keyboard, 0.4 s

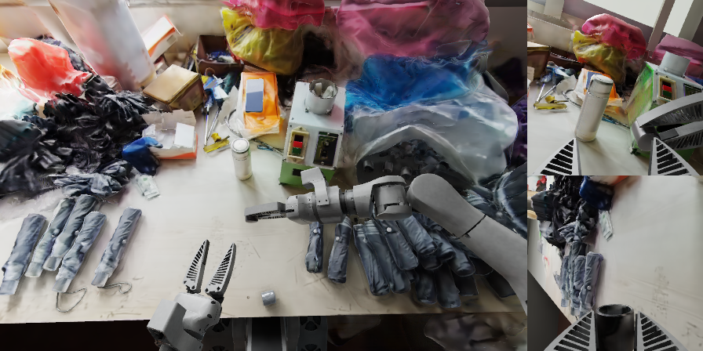R -21 623 224, -87 48 6, 49 87 10, 35. L -103 599 128, 25 19 95, 93 -33 -18, 65. Camera 798, 1 88 48, 100 -1 0

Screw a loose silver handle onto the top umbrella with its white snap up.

R> a15 r7 s7 k6 e9 j6 x35 L> d9 f1 w2 i1 e1 x2
